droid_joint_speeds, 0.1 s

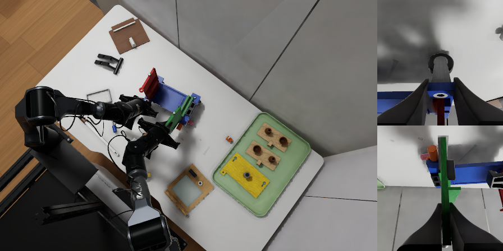R joints 56 102 -62 -62 42 -85, 328 -36 175, 71 6 -71, -9 100 -1, 8. L joints -41 115 -58 52 30 84, 353 119 60, 49 11 -87, -20 98 0, 30. Camera 204 -239 1191, 16 14 -98, 64 -77 0

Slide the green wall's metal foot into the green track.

[-0.07, -0.02, 0.04, -0.02, -0.10, -0.09, 1.00, 0.02, -0.01, 0.03, 0.04, 0.01, -0.03, 1.00]
